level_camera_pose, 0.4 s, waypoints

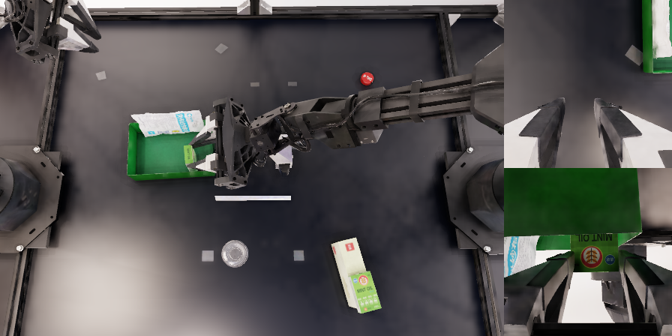R -109 631 202, -82 57 -5, 5 -3 -100, 32. L -268 519 367, 43 90 0, 0 0 -100, 21. Camera 693, -1 96 27, 100 1 0
R473658301418557495505497400032 L433630342543590500500500400021

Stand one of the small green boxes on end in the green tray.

R473659300419558494506497400026 L433630342543590500500500400022
